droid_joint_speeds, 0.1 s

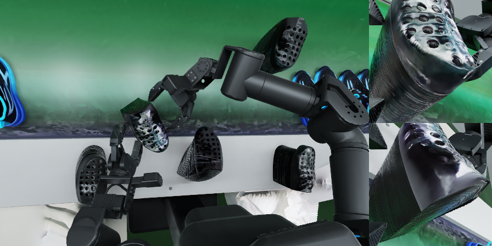R joints -65 -17 90 -85 -42 26 61, 268 155 119, -60 55 -59, 79 50 -34, 108. L joints 75 47 4 -151 -33 26 4, 235 226 126, 79 -22 -57, -61 -38 -70, 108. Camera 298 208 877, -7 -20 -98, 1 -98 19

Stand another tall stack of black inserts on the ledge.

[-0.03, 0.10, 0.15, -0.17, 0.13, -0.03, 0.12, 0.00, 0.48, -0.31, -0.29, -0.08, -0.28, 0.00, 0.50, 0.00]
